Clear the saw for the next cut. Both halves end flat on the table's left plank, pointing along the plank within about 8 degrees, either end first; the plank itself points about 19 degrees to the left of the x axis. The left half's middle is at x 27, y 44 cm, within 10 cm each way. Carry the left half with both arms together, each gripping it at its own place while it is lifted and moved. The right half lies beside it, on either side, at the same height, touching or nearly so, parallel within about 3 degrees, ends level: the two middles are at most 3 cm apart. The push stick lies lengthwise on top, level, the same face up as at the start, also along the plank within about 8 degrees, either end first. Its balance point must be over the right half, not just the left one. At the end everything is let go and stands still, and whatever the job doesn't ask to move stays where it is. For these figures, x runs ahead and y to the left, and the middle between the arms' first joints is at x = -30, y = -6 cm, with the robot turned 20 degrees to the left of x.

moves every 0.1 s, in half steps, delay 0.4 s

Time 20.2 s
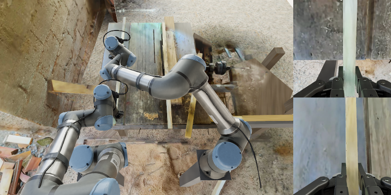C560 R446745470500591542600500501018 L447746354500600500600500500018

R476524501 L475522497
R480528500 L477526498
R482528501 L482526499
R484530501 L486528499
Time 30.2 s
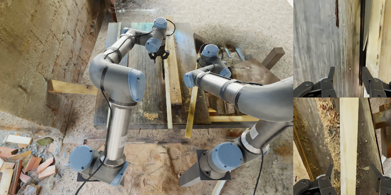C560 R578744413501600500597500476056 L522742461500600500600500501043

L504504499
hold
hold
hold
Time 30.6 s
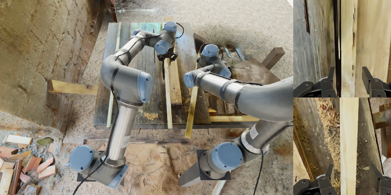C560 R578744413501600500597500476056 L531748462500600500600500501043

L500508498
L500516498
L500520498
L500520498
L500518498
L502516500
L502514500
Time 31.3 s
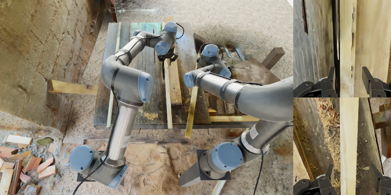C560 R578744413501600500597500476056 L531749462500600500600500501043

L502512500
L500510500
L500512498
L500512498
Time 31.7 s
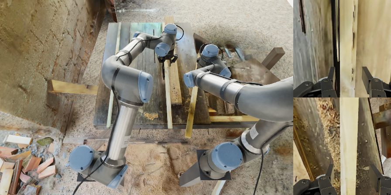C560 R578744413501600500597500476056 L532752462500600500600500501043

L500510500
L500510500
L500508500
L500508500
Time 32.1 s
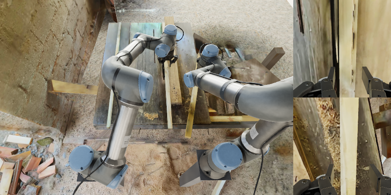C560 R578744413501600500597500476056 L532753462500600500600500501043

L500508500
L500510500
L500508500
L500508500
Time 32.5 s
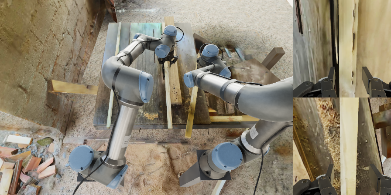C560 R578744413501600500597500476056 L532754462500600500600500501043

L498508498
L498510498
L500508500
L500506502
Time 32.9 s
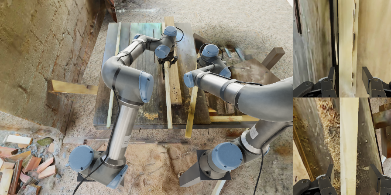C560 R578744413501600500597500476056 L532755462500600500600500501043

L500506500
hold
hold
hold
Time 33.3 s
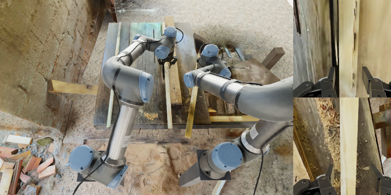C560 R578744413501600500597500476056 L532756462500600500600500501043

hold
L500500500500500500460
L500500500500500500460
L500500500500500500460
L500500500500500500476
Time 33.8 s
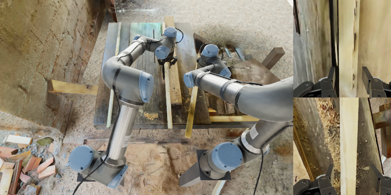C560 R578744413501600500597500476056 L532757462500600500600500501043

L500500500500500500476
L500500500500500500476
hold
hold
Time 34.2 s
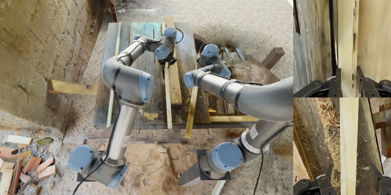C560 R578744413501600500597500476056 L532757462500600500600500501024

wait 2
L500488500
L500476500
L500466500
L501458504
L501458504
L500456502
L500462502
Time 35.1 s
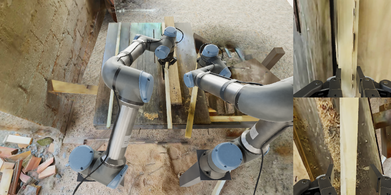C560 R578744413501600500597500476056 L531755462500600499600500501024

L500462502
L501462504
L501458504
L501458504
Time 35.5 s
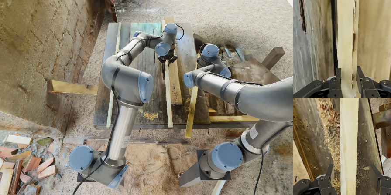C560 R578744413501600500597500476056 L532750462500600499600500501024

L500458502
L500456502
L500462502
L500474502
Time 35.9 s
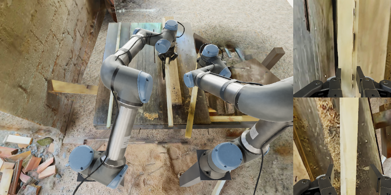C560 R578744413501600500597500476056 L532744462500600499600500501024

L500486502
L500490502
L500492502
L500492502
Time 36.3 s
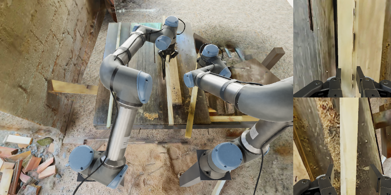C560 R578744413501600500597500476056 L532739462500600499600500501024

L500492502
L500492502
L500494502
hold
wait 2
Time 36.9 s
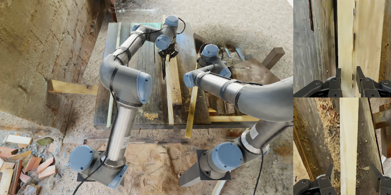C560 R578744413501600500597500476056 L532738462500600500600500501024

hold
L475504507
L411512525
L323522542
L246532544
L204538527
